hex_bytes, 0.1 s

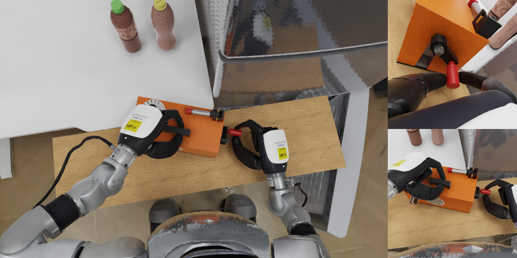R 121 833 170, -79 39 47, 23 -53 82, 16, tips -19 105 185, -18 135 193, -18 100 111, -38 101 108, -57 106 101. L -33 759 156, 77 63 3, 11 -19 98, 16, tips 9 106 186, 12 138 193, 12 102 112, 31 108 109, 50 113 101. Camera 891, 0 98 21, 100 0 0

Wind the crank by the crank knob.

7F17BA801800800800FFF8008008008008008008008008008008008008008008007FB7FD7FD800800800FFF800800800800800800800800800800800800800800800
